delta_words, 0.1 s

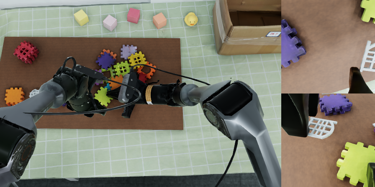R -92 941 340, -88 45 17, 20 1 98, 0. L -162 910 280, -1 100 -1, 93 0 -38, 28. Camera 971, 0 94 34, 100 0 0

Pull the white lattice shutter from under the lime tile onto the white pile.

R right 0 L left 31 up 13 away 6 tipnear 1 ccw 11 close 11
